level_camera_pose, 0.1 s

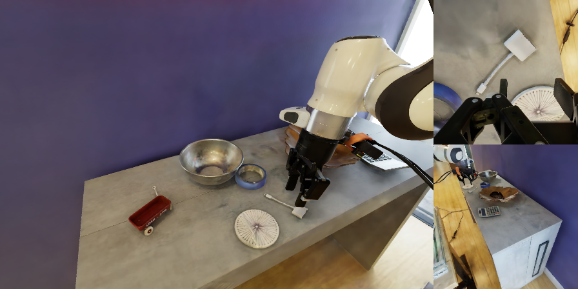R 185 378 365, -16 98 -10, 8 -8 -99, 56. Camera 446, -1 54 84, 100 1 0
R546595341484598490508492401056

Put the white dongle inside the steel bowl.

R550593341488599495482493402056
